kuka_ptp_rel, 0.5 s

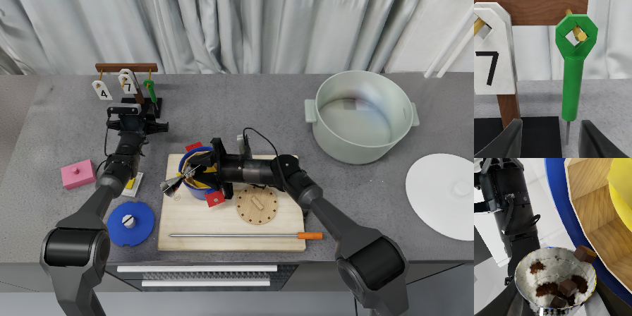R joints 30 111 -84 90 46 9, 375 105 149, 20 94 -29, -48 -16 -86, 42. L joints -3 114 -75 1 -19 0, 583 268 112, 97 -4 -25, -5 -100 -3, 36. Camera 3 -2 870, 48 1 -87, 0 -100 -1

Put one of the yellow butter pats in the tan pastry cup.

R: PTP_REL {A1 -1.10, A2 1.16, A3 -0.66, A4 0.73, A5 1.74, A6 12.96}
R: GRIP(29.6)
L: PTP_REL {A1 5.52, A2 -7.24, A3 -5.57, A4 -7.30, A5 44.06, A6 15.24}
